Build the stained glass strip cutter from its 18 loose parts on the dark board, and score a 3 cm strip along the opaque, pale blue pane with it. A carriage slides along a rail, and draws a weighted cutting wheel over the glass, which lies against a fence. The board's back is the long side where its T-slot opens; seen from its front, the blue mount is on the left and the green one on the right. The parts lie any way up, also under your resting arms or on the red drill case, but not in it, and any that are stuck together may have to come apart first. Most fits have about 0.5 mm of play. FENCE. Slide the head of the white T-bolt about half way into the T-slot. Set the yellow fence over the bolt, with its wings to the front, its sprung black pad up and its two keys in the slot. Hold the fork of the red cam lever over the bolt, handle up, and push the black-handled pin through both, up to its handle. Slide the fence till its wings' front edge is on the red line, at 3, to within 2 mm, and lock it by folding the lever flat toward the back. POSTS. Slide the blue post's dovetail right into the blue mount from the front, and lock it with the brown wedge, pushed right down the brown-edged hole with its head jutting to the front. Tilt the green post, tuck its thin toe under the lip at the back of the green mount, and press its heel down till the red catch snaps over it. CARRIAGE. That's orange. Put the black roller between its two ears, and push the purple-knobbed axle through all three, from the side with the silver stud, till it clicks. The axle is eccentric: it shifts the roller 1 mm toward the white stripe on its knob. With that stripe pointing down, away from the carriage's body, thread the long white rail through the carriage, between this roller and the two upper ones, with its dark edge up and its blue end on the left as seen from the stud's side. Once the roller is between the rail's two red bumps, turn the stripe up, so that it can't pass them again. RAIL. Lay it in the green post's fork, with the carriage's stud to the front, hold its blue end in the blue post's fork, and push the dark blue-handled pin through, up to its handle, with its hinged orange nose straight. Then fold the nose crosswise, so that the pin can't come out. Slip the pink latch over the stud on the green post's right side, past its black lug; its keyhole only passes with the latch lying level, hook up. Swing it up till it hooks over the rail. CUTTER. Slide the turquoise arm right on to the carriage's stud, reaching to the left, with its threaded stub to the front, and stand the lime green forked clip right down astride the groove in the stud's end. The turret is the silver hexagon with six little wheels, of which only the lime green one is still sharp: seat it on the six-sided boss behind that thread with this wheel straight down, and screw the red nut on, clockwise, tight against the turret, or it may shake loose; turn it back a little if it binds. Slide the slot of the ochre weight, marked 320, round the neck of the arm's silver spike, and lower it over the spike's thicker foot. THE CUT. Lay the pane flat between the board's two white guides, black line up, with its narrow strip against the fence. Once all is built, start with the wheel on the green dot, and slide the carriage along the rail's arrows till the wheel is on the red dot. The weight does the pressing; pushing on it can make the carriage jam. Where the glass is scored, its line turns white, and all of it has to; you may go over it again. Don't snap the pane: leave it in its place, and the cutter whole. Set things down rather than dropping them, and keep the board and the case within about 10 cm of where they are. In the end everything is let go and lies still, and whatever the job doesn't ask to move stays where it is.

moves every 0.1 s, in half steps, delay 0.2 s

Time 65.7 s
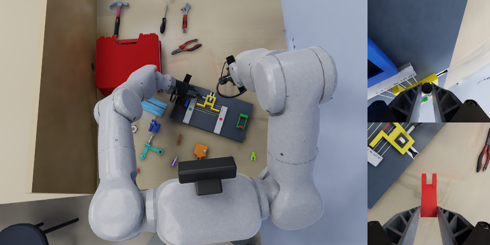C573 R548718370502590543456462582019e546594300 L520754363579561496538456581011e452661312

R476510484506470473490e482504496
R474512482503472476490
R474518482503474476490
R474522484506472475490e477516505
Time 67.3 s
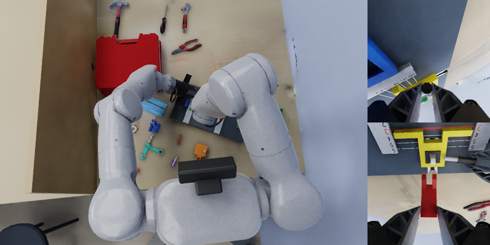C573 R534736362521576561407497536019e529610307 L520754363579561496538456581011e452661312

R492512501501496496490e525516524
R492510503e535516527
R496510497
R498504500
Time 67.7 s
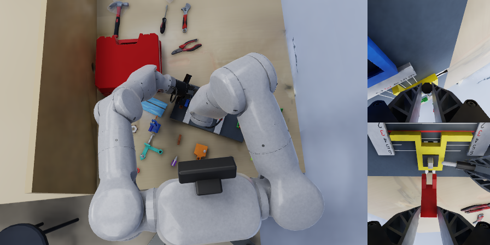C573 R532738362522575562406500533019e530613309 L520754363579561496538456581011e452661312

hold
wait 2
R500502502498498500490 L500500500496500497490
R500506502 L500500500493498493490
R502508500496500499490 L502502502493496491490
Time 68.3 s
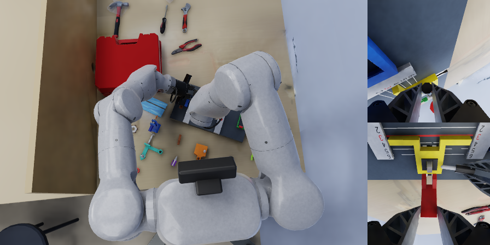C573 R531739361521576561406499534019e533614311 L520754363580560495538456581011e452662311

R502510500496500501490e530508516 L500502500493496493490
R504506503e536508519 L500502502493496493490
R507506497 L500500502491496491490e494536487
R500504498 L500502502491496491490e494538485
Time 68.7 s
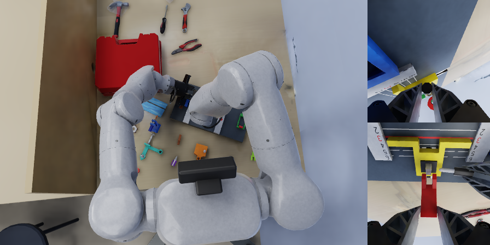C573 R531740362521577560405500532020e535615312 L520754363582556494534458584011e452666310

R496502497 L499500504493494489490
R498502502 L500500502497496493490
R501502504e517506508
R502504500e521506511
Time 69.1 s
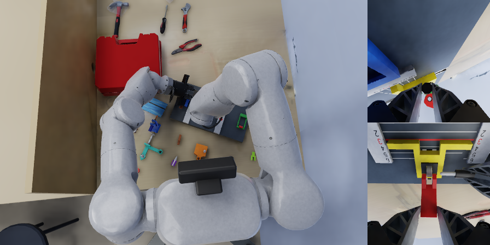C573 R531741362521578560406499533020e538616314 L520754363586551494530460587011e452672308

R503504494
R499504496
R500504498
R500506500
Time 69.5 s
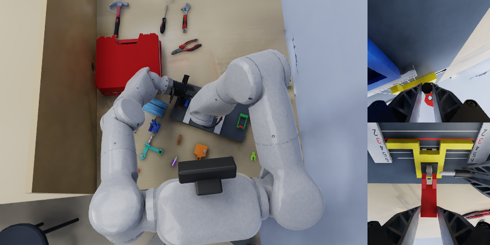C573 R532741362521578560406499533020e540617315 L520754363586551494530461587011e452672308

R500508502 Le491508495
R500508502 Le489510494
R500510500 L501496504
R500510500e509512507
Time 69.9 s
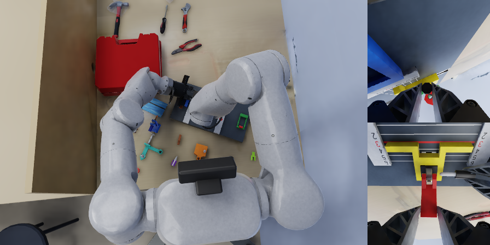C573 R531743361521578559406499533020e540618315 L520754363586551493530461587011e452673307

R502510500e511512508
R502506500
hold
hold
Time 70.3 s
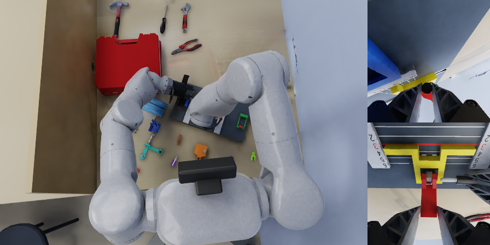C573 R532744362521578560406500533020e541620317 L520754363586551494529461587011e452674307

hold
hold
L502500500
L504500499
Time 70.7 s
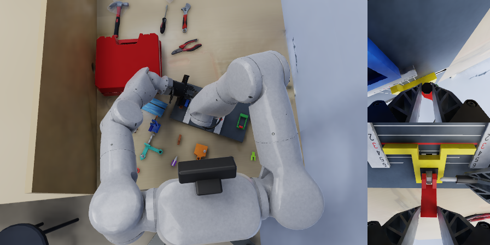C573 R532744362521577560406499533020e541620317 L520754363586551494529461587011e451674307

L506500499
L506498499500502502490
L506498499
L508496499
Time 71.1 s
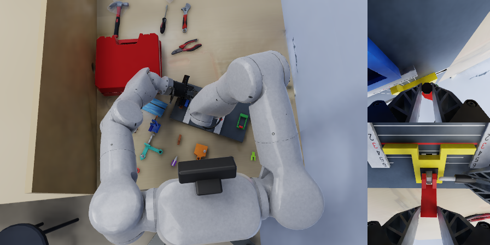C573 R532744362521578560406499533020e541620317 L520754363586551494530461587011e451674307

L507500497
L507500497
L506500499e497508495
L506500499e497510495
